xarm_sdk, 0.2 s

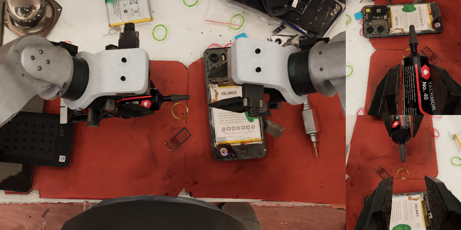R 241 -57 100, -1 79 -62, 100 0 -2, 33. L 233 27 85, -3 -70 -72, -100 1 3, 30. Camera 94 -4 695, 19 0 -98, 1 -100 0
right.set_servo_cartesian([240.6, -57.3, 99.9, -178.3, -51.7, 88.9])
right.set_gripper_position(339)
left.set_servo_cartesian([232.6, 27.5, 85.5, 177.8, -44.2, -89.3])
left.set_gripper_position(311)

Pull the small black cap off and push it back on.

right.set_servo_cartesian([241.6, -55.2, 101.9, -178.9, -51.9, 89.7])
right.set_gripper_position(332)
left.set_servo_cartesian([236.8, 27.5, 89.5, 179.5, -44.5, -89.9])
left.set_gripper_position(0)
